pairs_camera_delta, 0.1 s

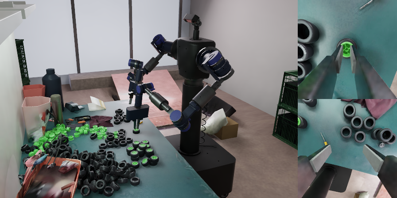R -123 40 2090, -21 96 20, -57 -29 77, 68. L -89 199 1909, -9 85 52, 91 -14 40, 14. Camera 885, 0 -94 -34

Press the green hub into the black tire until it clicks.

R: rotation rx=+0.0 ry=+0.0 rz=+0.1 grip=+1 | L: position x=+0 y=+6 z=+2 rotation rx=-0.2 ry=+0.1 rz=-0.1 grip=+1
